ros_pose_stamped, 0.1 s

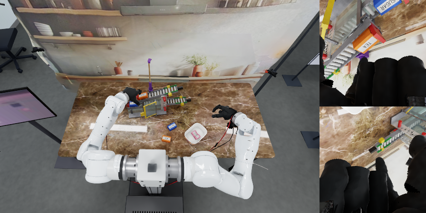R 396 -383 268, 12 93 -34, -84 28 47, 50, tips -7 -109 213, 5 -178 200, -24 -127 100, -12 -128 91, 9 -120 81. L 502 145 270, 2 -38 -92, 100 2 2, 66, tips -49 101 206, -32 184 203, -28 125 101, -16 123 93, 2 118 87. Camera -164 -33 1264, 53 1 -85, 3 -100 0
right_pose: {position: {x: 0.3956, y: -0.3827, z: 0.2681}, orientation: {x: -0.362, y: 0.733, z: 0.478, w: 0.321}}
right_gripper: {position: 0.0503}
right_thumb: {thumb_x: -0.0065, thumb_y: -0.1086, thumb_z: 0.2128}
right_index: {index_x: 0.0054, index_y: -0.1779, index_z: 0.1996}
right_middle: {middle_x: -0.0242, middle_y: -0.1269, middle_z: 0.0998}
right_ring: {ring_x: -0.0125, ring_y: -0.1285, ring_z: 0.0913}
right_little: {little_x: 0.0087, little_y: -0.1200, little_z: 0.0815}
left_pose: {position: {x: 0.5022, y: 0.1449, z: 0.2703}, orientation: {x: 0.686, y: 0.700, z: -0.132, w: 0.146}}
left_gripper: {position: 0.0664}
left_thumb: {thumb_x: -0.0487, thumb_y: 0.1014, thumb_z: 0.2062}
left_index: {index_x: -0.0318, index_y: 0.1837, index_z: 0.2033}
left_middle: {middle_x: -0.0284, middle_y: 0.1254, middle_z: 0.1006}
left_ring: {ring_x: -0.0162, ring_y: 0.1226, ring_z: 0.0929}
left_little: {little_x: 0.0024, little_y: 0.1176, little_z: 0.0866}

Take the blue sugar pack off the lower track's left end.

right_pose: {position: {x: 0.3956, y: -0.3828, z: 0.2681}, orientation: {x: -0.362, y: 0.733, z: 0.478, w: 0.320}}
right_gripper: {position: 0.0495}
right_thumb: {thumb_x: -0.0069, thumb_y: -0.1079, thumb_z: 0.2129}
right_index: {index_x: 0.0057, index_y: -0.1775, index_z: 0.1994}
left_pose: {position: {x: 0.4912, y: 0.1812, z: 0.2615}, orientation: {x: 0.656, y: 0.718, z: -0.151, w: 0.174}}
left_gripper: {position: 0.0564}
left_thumb: {thumb_x: -0.0452, thumb_y: 0.1045, thumb_z: 0.2064}
left_index: {index_x: -0.0288, index_y: 0.1799, index_z: 0.2028}
left_little: {little_x: 0.0023, little_y: 0.1177, little_z: 0.0865}
